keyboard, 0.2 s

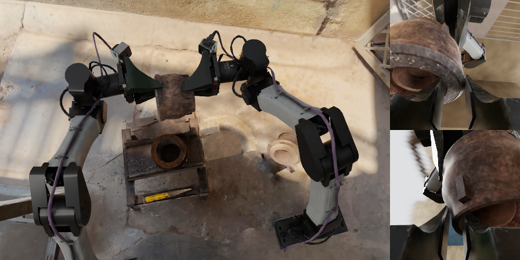R -25 737 327, -99 0 -13, 1 100 -9, 16. L -95 731 328, 98 -1 22, -4 -99 12, 27. Camera 1328, 0 96 28, 100 0 0

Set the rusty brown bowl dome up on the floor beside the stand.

R> f1 w1 x16 L> a1 r3 x27
